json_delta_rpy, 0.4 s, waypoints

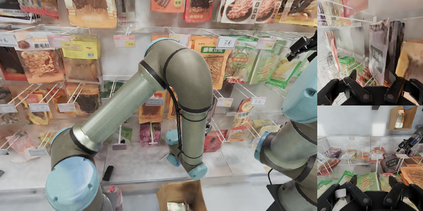R 368 -432 831, 45 0 -89, -1 100 0, 88. L 482 -146 453, 74 -62 27, 64 77 0, 88. Camera -255 203 1042, 82 -10 -57, -8 -99 6

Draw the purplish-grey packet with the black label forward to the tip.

{"left": {"position": {"x": 44.2, "y": -23.4, "z": -1.2}}}
